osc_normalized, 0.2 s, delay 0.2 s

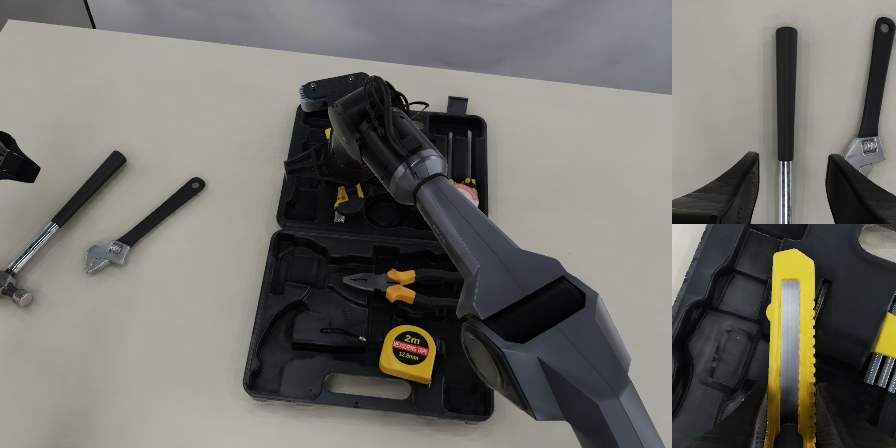R 490 68 44, 38 13 -92, 37 -93 2, 24. L 380 443 121, 28 -29 -91, -36 -92 18, 37. Camera -7 -2 715, 52 9 -85, 17 -99 0

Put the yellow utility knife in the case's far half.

[-0.002, 0.001, -0.003, 0.000, 0.000, 0.000, 1.00, 0.000, 0.000, 0.000, 0.000, 0.000, 0.000, 0.24]
